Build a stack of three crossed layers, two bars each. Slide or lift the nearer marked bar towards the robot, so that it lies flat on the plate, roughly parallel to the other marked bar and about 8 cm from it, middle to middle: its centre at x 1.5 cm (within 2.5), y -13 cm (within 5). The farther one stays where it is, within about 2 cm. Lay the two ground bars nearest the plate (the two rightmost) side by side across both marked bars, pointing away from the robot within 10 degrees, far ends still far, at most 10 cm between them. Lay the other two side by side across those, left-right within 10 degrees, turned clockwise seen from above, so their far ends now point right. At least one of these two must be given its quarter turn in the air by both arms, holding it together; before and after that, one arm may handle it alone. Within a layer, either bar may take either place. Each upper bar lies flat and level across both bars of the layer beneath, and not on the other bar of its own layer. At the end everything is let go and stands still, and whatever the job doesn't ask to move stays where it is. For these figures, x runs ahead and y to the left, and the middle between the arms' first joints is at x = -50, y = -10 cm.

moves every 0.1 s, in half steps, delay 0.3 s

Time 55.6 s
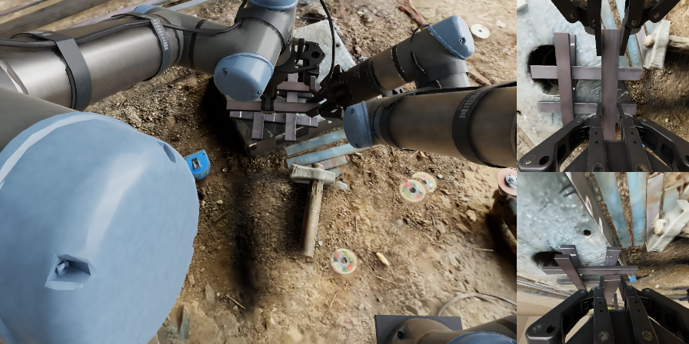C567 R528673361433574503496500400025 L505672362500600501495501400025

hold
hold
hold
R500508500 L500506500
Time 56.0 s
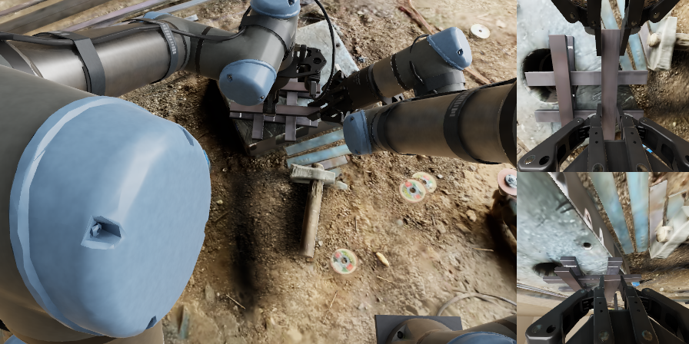C567 R529678361433574506492501400025 L507677363501600501492501400025

R500512500 L500512500
R500518500 L500518500
R501516499 L501518499
R501512499 L500514497
R500506500 L500508500
R500502500500500500514 L500504500500500500514
R500502500500500500511 L500502500500500500512
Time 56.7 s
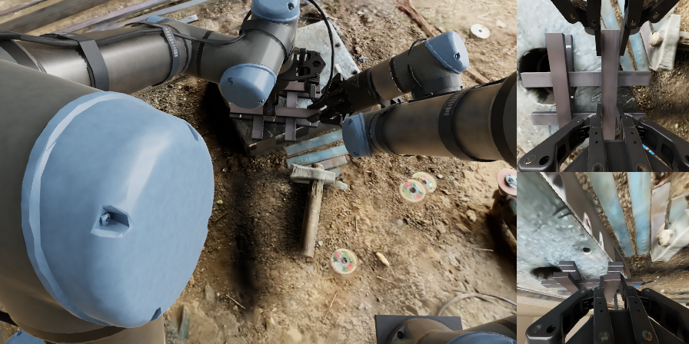C567 R529680361433574506492501400025 L507680363500600501492501400025

R500500500500500500511 L500502500500500500512
R500500500500500500506 L500502500500500500508
hold
hold
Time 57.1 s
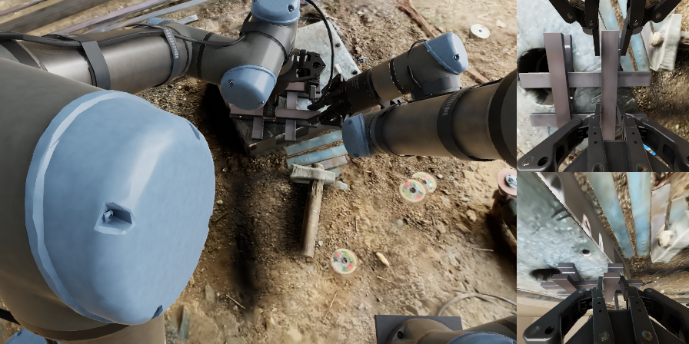C567 R529681361433574505492500400033 L507680363501600501492501400033

hold
R508490500 L499488499
R517480498 L499474499
R537456498500500500505 L497442500500500500504
R551440496500500500505 L497418503
R574416496500500500514 L480388502500500500514
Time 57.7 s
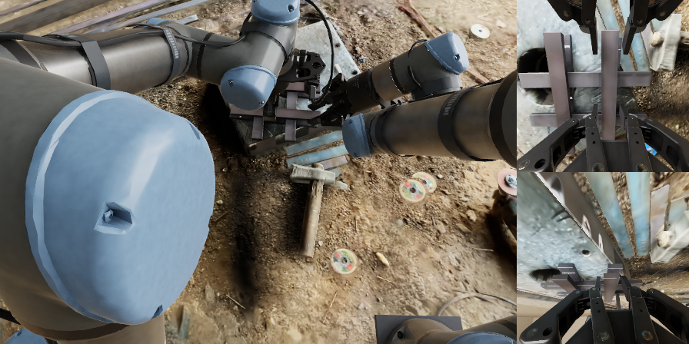C567 R530680361433574505492500400036 L507680363500600501492501400037

R586400495500498500509 L463372502500500500510
R585400496501500501515 L449378504500500500516
R576410496501500501507 L448392503500500500508
R552438497501500501509 L460428502500500500509
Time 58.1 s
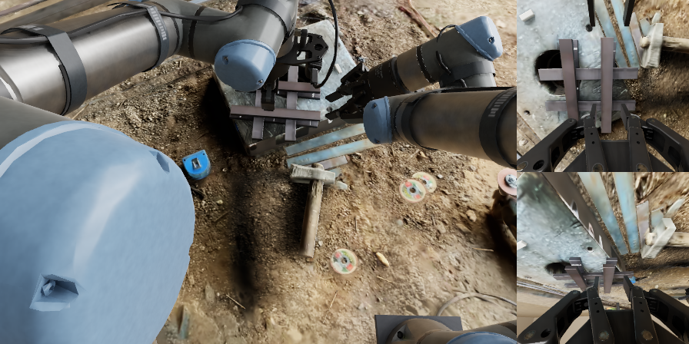C567 R540669360433574505492499400046 L505665363500600500492500400045

R537456498 L473448501
R514482500 L489476503
R507490502 L494486503
L499496501
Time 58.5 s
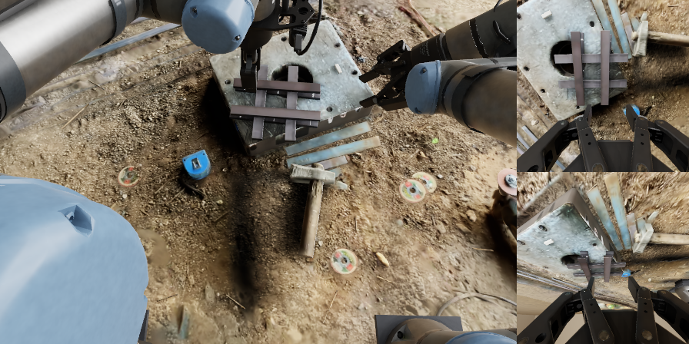C567 R553655359433574505493500400058 L497648363500600500492500400058

hold
hold
hold
hold
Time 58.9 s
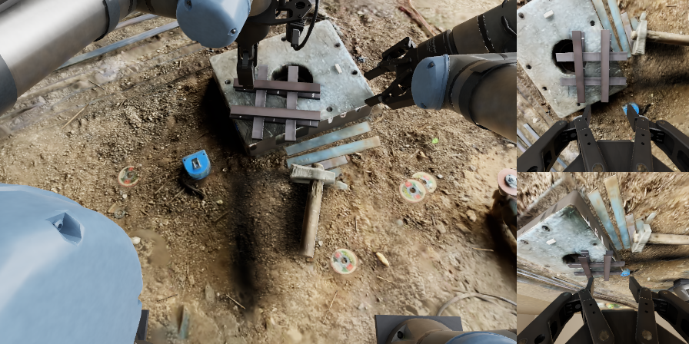C567 R554653359433574505493500400060 L496646363500600500492500400060

hold
hold
hold
hold
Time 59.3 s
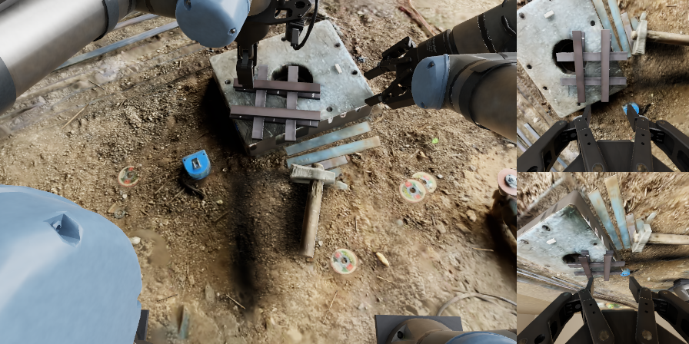C567 R554653359433574505493500400060 L496645363500600500492500400060

hold
hold
hold
hold
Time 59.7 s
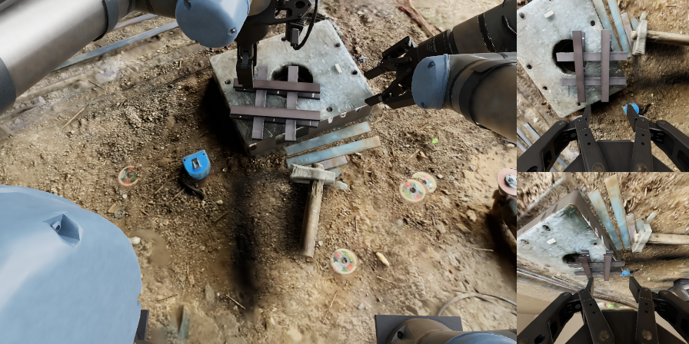C567 R554653359433574505493500400060 L496645363500600500492500400060

hold
hold
hold
hold
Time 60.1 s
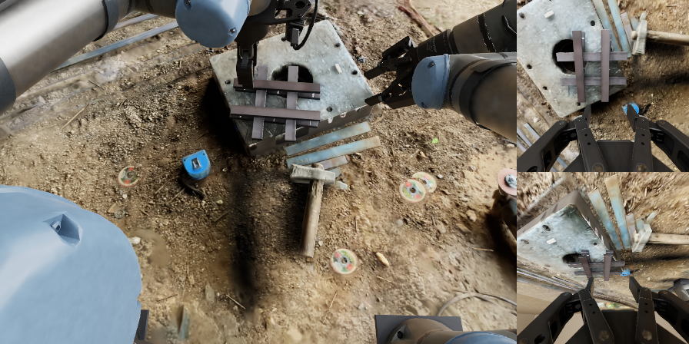C567 R554653359433574505493500400060 L496645363500600500492500400060

done
